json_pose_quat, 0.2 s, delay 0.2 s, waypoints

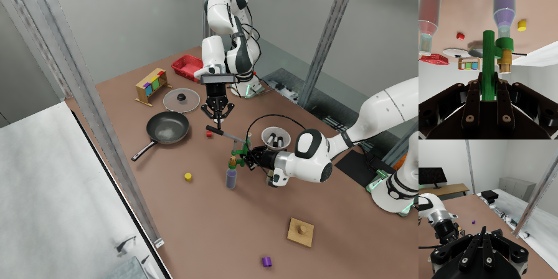R 611 -32 443, 46 72 -52, 86 -52 3, 0. L 512 25 253, 19 -86 -48, 97 23 -2, 21. Camera 1019 443 1100, -39 -52 -76, -80 61 0
{"right": {"position": [0.611, -0.032, 0.443], "rotation": [0.229, -0.754, -0.436, -0.434], "gripper": 0.000}, "left": {"position": [0.512, 0.025, 0.253], "rotation": [0.395, 0.528, 0.678, -0.326], "gripper": 0.021}}

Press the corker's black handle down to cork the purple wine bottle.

{"right": {"position": [0.649, -0.048, 0.383], "rotation": [0.246, -0.753, -0.429, -0.435]}, "left": {"position": [0.512, 0.025, 0.245], "rotation": [0.393, 0.530, 0.676, -0.326], "gripper": 0.001}}
